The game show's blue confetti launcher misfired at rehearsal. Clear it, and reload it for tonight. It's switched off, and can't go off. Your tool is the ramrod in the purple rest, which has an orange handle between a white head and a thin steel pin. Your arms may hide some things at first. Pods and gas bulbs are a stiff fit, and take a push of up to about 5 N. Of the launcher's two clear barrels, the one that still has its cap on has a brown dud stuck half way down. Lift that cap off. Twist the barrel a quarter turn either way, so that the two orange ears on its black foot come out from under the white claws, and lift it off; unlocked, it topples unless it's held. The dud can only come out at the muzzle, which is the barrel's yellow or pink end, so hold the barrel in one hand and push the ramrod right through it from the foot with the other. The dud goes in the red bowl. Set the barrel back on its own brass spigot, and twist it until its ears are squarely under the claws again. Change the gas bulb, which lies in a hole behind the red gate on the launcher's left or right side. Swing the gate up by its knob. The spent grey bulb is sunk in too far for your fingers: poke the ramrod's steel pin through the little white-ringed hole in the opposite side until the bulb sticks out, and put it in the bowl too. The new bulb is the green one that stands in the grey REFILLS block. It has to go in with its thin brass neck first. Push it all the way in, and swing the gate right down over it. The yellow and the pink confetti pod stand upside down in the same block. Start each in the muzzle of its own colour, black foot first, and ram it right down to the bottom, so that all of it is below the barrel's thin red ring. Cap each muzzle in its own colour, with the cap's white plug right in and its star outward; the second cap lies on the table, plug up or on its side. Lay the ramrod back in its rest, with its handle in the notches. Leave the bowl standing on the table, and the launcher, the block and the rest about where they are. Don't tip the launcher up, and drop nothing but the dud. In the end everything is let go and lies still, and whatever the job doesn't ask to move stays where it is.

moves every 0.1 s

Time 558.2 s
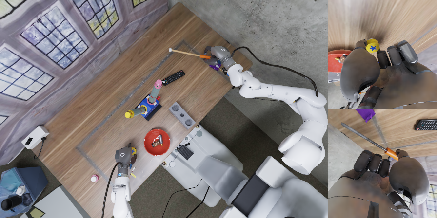C580 R560737371461590518485513402015e665689290 L452766228500600501451499587040e497693118

R477482495505490503490
R477481495505490502490
R478481496504491502490
R478481496505491502490
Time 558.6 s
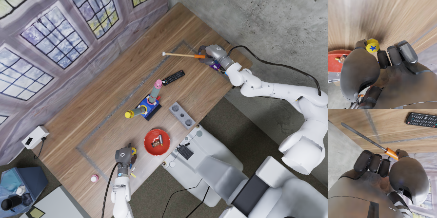C580 R549729367455588517500519402015e666686291 L452766228500600501451499587040e497693118

R478480496505491502490
R477479495505490502490
R477479494506490502490e497502501
R478479494506491502490e496505501
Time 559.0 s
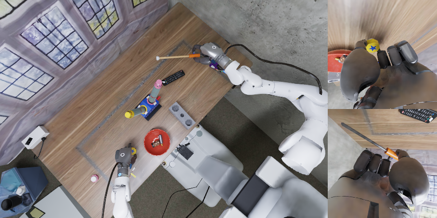C580 R541722365451585517512526404015e665684292 L452766228500600501451499587040e497693118

R478481492505491502490
R478480491505491501490
R478480491506491501490
R478480490506491501490e494504503
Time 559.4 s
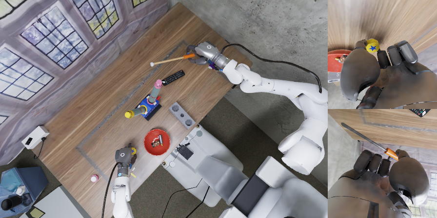C580 R531714359447583516525533409015e664683294 L452766228500600501451499587040e497693118

R478481489506491500490e493507503
R478481488506491500490
R478479488506491501490
R480480487506492500490
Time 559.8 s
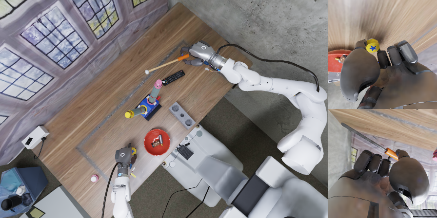C580 R523707354445582516536540416015e661684295 L452766228500600501451499587040e497693118

R480481487507492500490e491505504
R479481484507491499490e490508504
R479482483506491500490
R480480484507492500490
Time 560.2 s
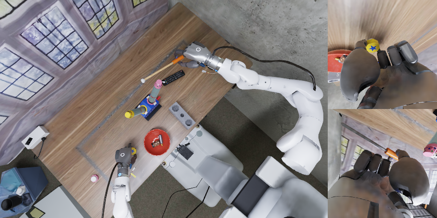C580 R516701347444581516546547425015e658685297 L452766228500600501451499587040e497693118

R480480483507492499490
R480481481507492499490e488504506
R480480481508492499490e487507505
R481481479507492499490
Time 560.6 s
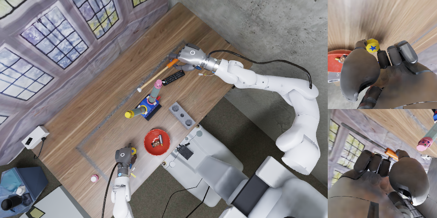C580 R508695340444581518555553435015e654685300 L452766228500600501451499587040e497693118

R481480479507492499490
R481481478507492499490
R482482478508493498490
R482482477508493498490
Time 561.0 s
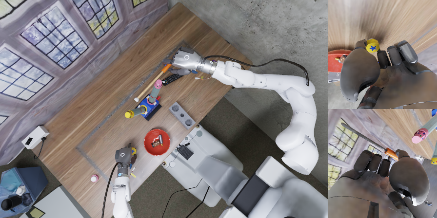C580 R502689331445581521563557447015e649684303 L452766228500600501451499587040e497693118

R482481476508492498490e483504507
R483481476508492498490e482504506
R483481477508493499490
R483481477508493498490
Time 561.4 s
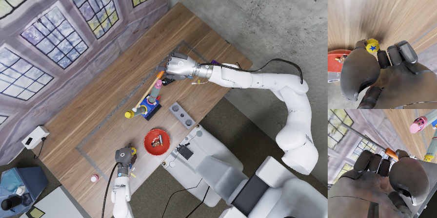C580 R496683322446580524570559460015e643684305 L452766228500600501451499587040e497693118

R483483476508493498490
R483481476509493498490
R482482475509493497490
R482482476509493497490
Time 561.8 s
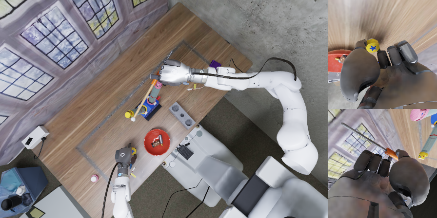C580 R490678313447580528576560474015e634683308 L452766228500600501451499587040e497693118

R482482476509493498490
R482483478510493497490
R481483477510493497490
R481482478510493497490
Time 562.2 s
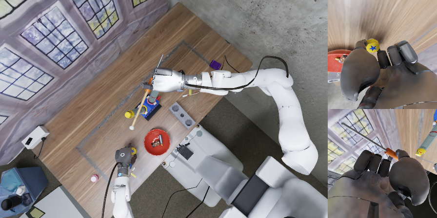C580 R483672303448578534580558489015e624681311 L452766228500600501451499587040e497693118

R481483478511493497490
R481484479512493496490
R480485478512493496490
R480484478513493496490
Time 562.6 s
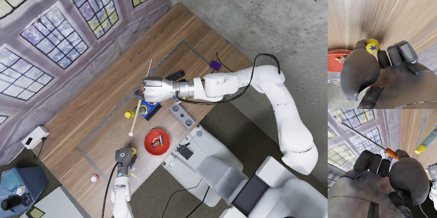C580 R476668295449575541584554506015e612676313 L452766228500600501451499587040e497693118

R480485478513493495490
R479485479514493495490
R478485480515493495490
R478487479516493494490
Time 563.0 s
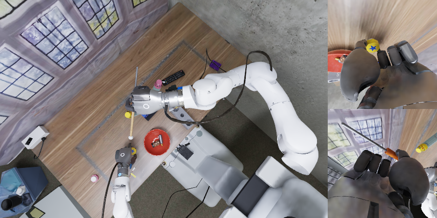C580 R469664286450570550586544525015e598667312 L452766228500600501451499587040e497693118

R478487480517494494490
R477489481518494494490
R477490482518494493490
R478492484519494493490
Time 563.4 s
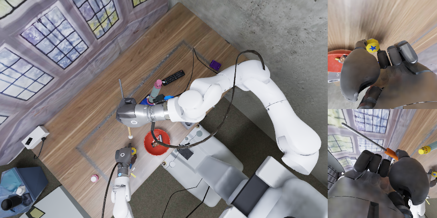C580 R460661277451561562587528541015e584656308 L452766228500600501451499587040e497693118

R478492486520495493490
R478493486519495493490
R478493486519495493490
R479493487519495493490
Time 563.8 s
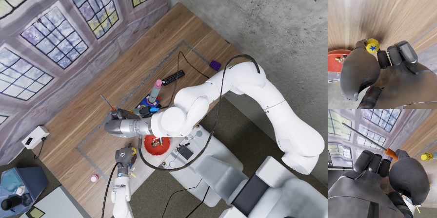C580 R452659271451548573585507553015e572643300 L452766228500600501451499587040e497693118

R479493486520495493490
R478493487520495494490
R479494487519495494490
R487496493511497496490
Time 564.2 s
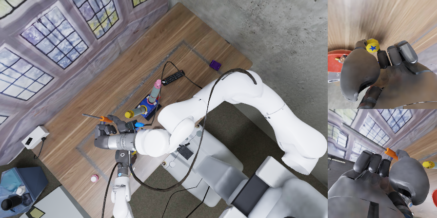C580 R444658265449534579580486558015e563633288 L452766228500600501451499587040e497693118

R489495495510498496490
R488495496512498496490
R489496492510497497490
R491496495508498498490
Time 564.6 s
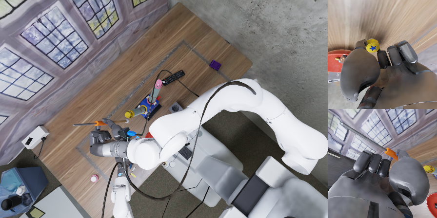C580 R440657262447526581577474559015e559627280 L452766228500600501451499587040e497693118

R492496497508499498490
R493496495507499497490
R495497498504499498490
R496499501504499499490
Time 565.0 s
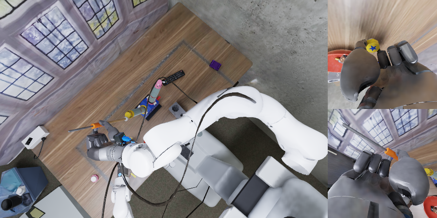C580 R438657261446521582575468558015e556625274 L452766228500600501451499587040e497693118

R496502500506499499490
R495504497507499498490
R495503497506499498490
R497500500503499499490
